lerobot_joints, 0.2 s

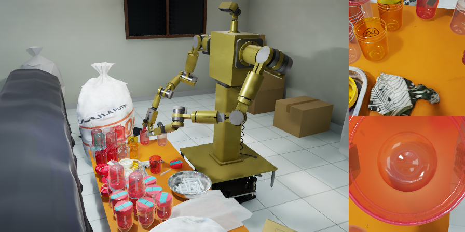R joints -88 65 -139 94 3 -60 -135, 474 -374 80, 37 5 -93, 15 -99 0, 70. L joints -114 -87 134 -68 -74 48 70, 501 -8 244, 10 -87 -48, -99 -11 0, 82. Camera 989 1675 997, -32 -88 -34, -94 34 0
{"right_j1.pos": -87.6, "right_j2.pos": 64.6, "right_j3.pos": -139.1, "right_j4.pos": 94.2, "right_j5.pos": 2.9, "right_j6.pos": -60.1, "right_j7.pos": -135.4, "right_grip.pos": 84, "left_j1.pos": -113.9, "left_j2.pos": -87.2, "left_j3.pos": 134.0, "left_j4.pos": -68.0, "left_j5.pos": -74.3, "left_j6.pos": 47.9, "left_j7.pos": 70.0, "left_grip.pos": 98}

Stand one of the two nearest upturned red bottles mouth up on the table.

{"right_j1.pos": -87.6, "right_j2.pos": 64.6, "right_j3.pos": -139.1, "right_j4.pos": 94.2, "right_j5.pos": 2.9, "right_j6.pos": -60.2, "right_j7.pos": -135.4, "right_grip.pos": 100, "left_j1.pos": -113.9, "left_j2.pos": -87.2, "left_j3.pos": 134.0, "left_j4.pos": -68.0, "left_j5.pos": -74.3, "left_j6.pos": 47.9, "left_j7.pos": 70.0, "left_grip.pos": 100}
